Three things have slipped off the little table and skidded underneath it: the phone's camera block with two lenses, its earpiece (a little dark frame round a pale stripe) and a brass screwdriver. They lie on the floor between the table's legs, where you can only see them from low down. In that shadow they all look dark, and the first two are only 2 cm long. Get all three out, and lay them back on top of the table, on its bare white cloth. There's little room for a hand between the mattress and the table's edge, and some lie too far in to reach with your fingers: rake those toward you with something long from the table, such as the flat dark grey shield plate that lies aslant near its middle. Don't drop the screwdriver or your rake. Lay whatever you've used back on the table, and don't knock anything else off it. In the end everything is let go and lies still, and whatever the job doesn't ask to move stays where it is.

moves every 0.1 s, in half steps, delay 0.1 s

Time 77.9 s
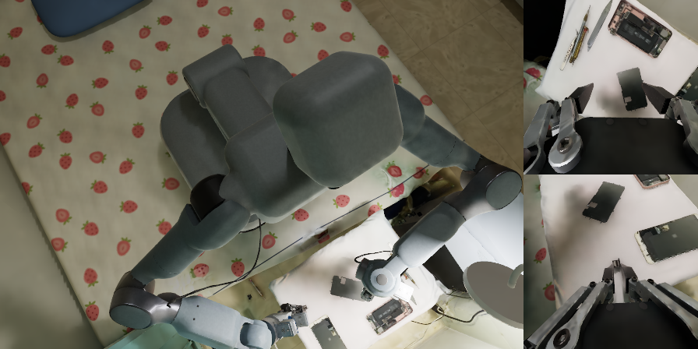C577 R535819203556582515526500403013e417721225 L590798227523597488454500411084e637705296

R506502496
R507496499
R507494499
R507494499
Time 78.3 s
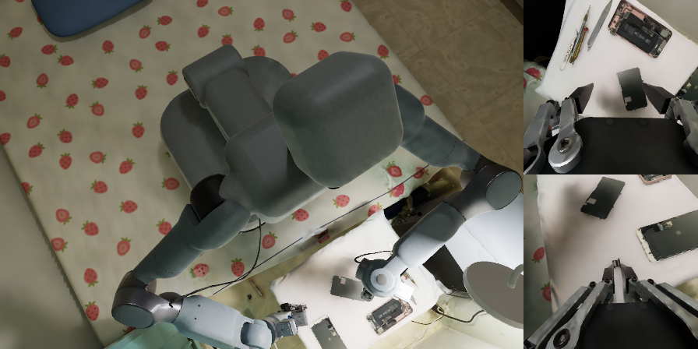C577 R535820202556581515526500403013e418721225 L590798227523597488454500411084e637705296

R507494499
R507494499
R507494499
R504496500
R504496500
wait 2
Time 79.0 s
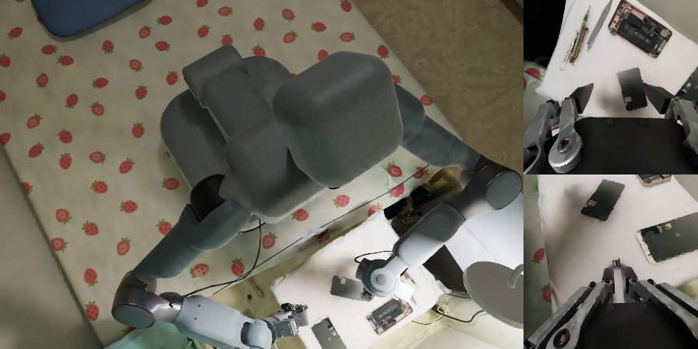C577 R536820202557581515526500403013e418722225 L590798227523597488454500411084e637705296

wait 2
R500500500500500500525
R500500500500500500525
R500500500500500500520
R500500500500500500506
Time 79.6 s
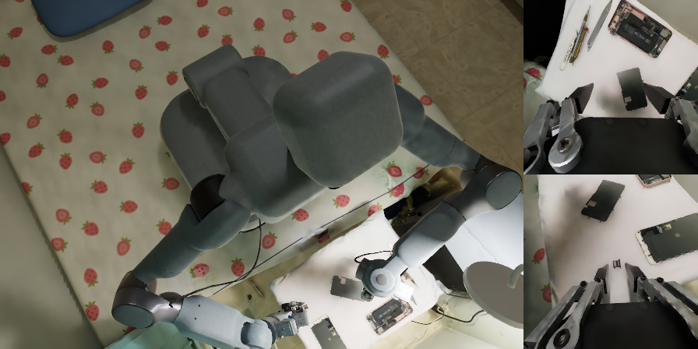C577 R536820202557581515526500403033e418722225 L590798227523597488454500411084e637705296

hold
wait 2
R498492499
R496482498
R483464494
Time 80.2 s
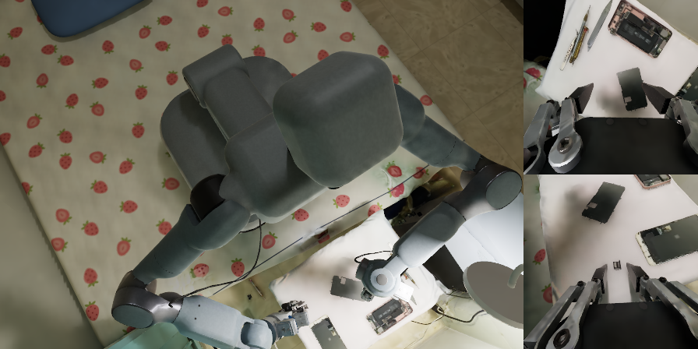C577 R537818203557581515526500403036e417721225 L590798227523597488454500411084e637705296

R473450491
R431472481502496496500
R394498476503492490500
R369534470503494495500
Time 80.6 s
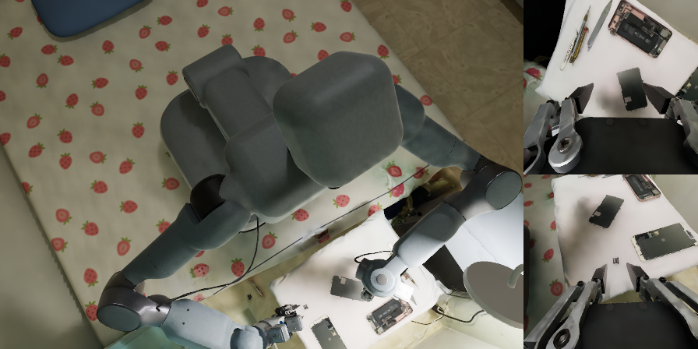C577 R528811200560578518529500404036e412713226 L590798227523597488454500411084e637705296

R374548475504496496500
R397578491500496504500
R412606501496496516500e504536518
R439612519497494514500e514558521
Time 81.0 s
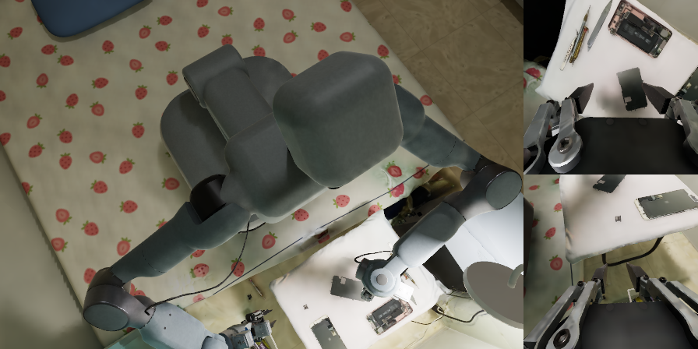C577 R506822196559578520533499406036e408708228 L590798227523597488454500411084e637705296

R447614516498494513500
R443614511498496513500
R436614511495496513500
R431610508495494515500
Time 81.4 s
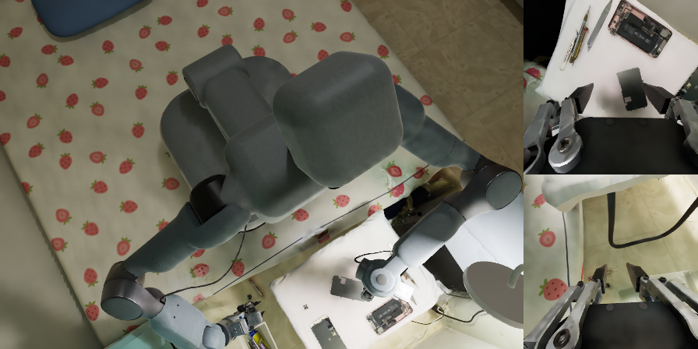C577 R494848200551584520538499408036e413721232 L590798227523597488454500411084e637705296

R433604509497494514500
R442588504496496512500
R449574503496498512500
R462548503498498508500
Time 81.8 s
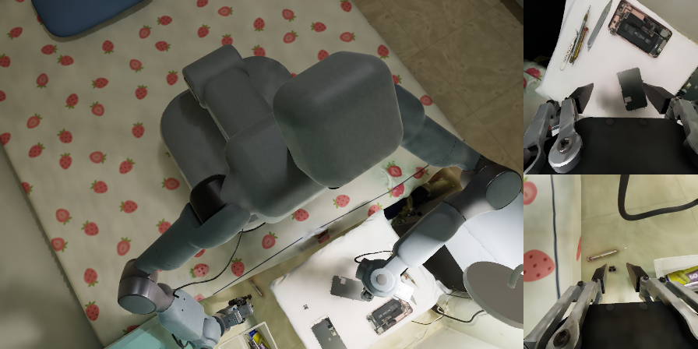C577 R485864201544588520542500409036e417728233 L590798227523597488454500411084e637705296

R477530502e510520512
R485514499e504512509
R493506501
R495502502
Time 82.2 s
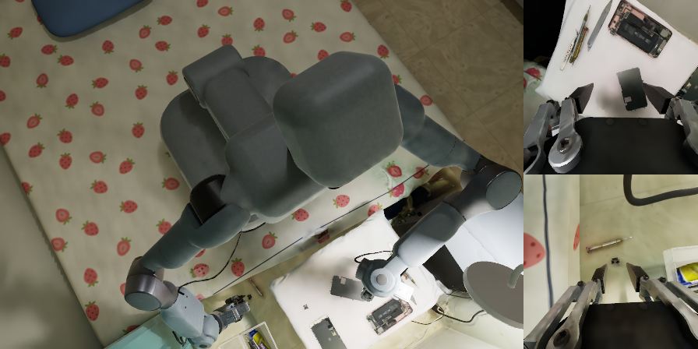C577 R481870202541589520542500409036e420732234 L590798227523597488454500411084e637705296

R495500502
hold
R497500501
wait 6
R502510501499498502500
R504518502
R513532506500496500500
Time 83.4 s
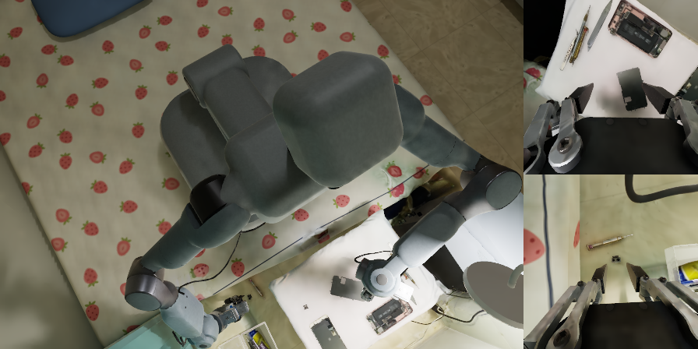C577 R481871202540589520543501410036e421733234 L590798227523597488454500411084e637705296

R514542507500494500500
R512536504
R506528501
R503518499
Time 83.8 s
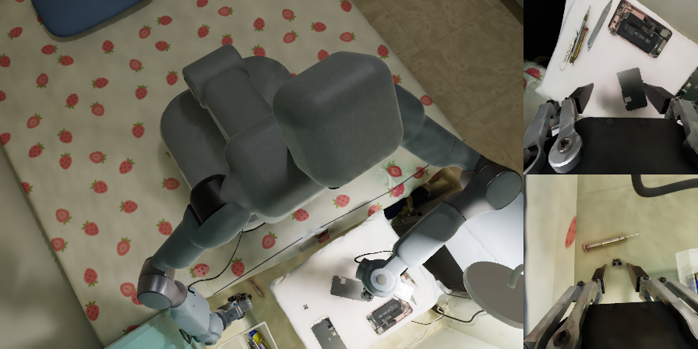C577 R483878203540589521545501411036e426737234 L590798227523597488454500411084e637705296

R505512503
R504506500
R504502500
R504500500
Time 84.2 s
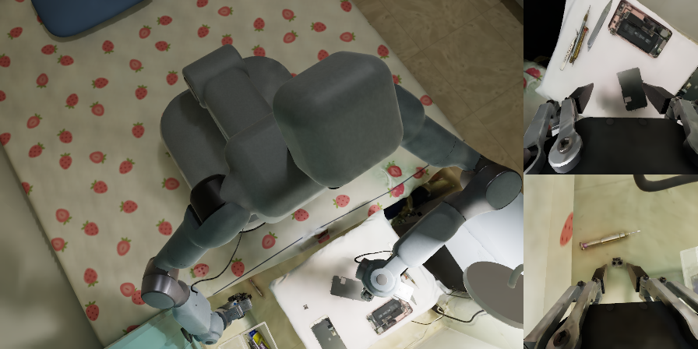C577 R483880203540589521545501411036e428739234 L590798227523597488454500411084e637705296

R504500502
R504502502
R504502502
hold
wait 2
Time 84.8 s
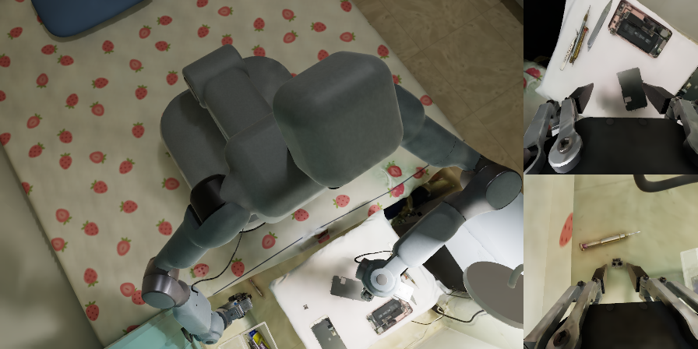C577 R483880203540589521545501411036e428739234 L590798227523597488454500411084e637705296

R500500500500498500463
R500500500500498500463
R500500500500500500475
R499500502500500500480
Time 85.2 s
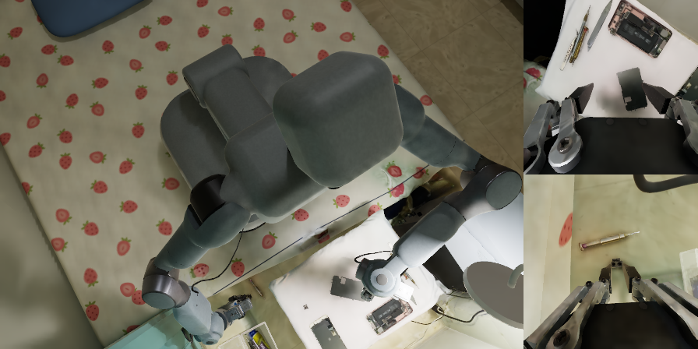C577 R483880203540589521546500411021e428739234 L590798227523597488454500411084e637705296

R499500502500500500480
R500500500500500500480
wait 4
R500490500
R500480500
R508448497501504498490
R517422497501510498490
